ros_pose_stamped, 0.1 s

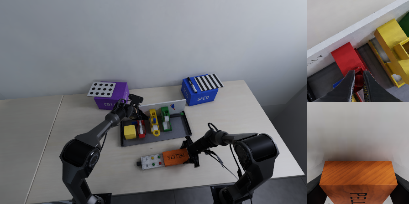R 208 -141 17, -5 50 -86, -100 -10 0, 72. L 416 97 134, 43 -21 -88, -44 -90 0, 12. Camera -77 17 874, 62 -1 -79, -6 -100 -3
right_pose: {position: {x: 0.2077, y: -0.1406, z: 0.0165}, orientation: {x: -0.715, y: 0.648, z: 0.193, w: 0.178}}
right_gripper: {position: 0.0717}
left_pose: {position: {x: 0.4161, y: 0.0967, z: 0.1341}, orientation: {x: 0.944, y: -0.221, z: 0.239, w: 0.055}}
left_gripper: {position: 0.0123}

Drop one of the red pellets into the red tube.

right_pose: {position: {x: 0.2110, y: -0.1413, z: 0.0166}, orientation: {x: -0.702, y: 0.663, z: 0.190, w: 0.177}}
right_gripper: {position: 0.0430}
left_pose: {position: {x: 0.4162, y: 0.0975, z: 0.1341}, orientation: {x: 0.944, y: -0.221, z: 0.239, w: 0.055}}
left_gripper: {position: 0.0242}
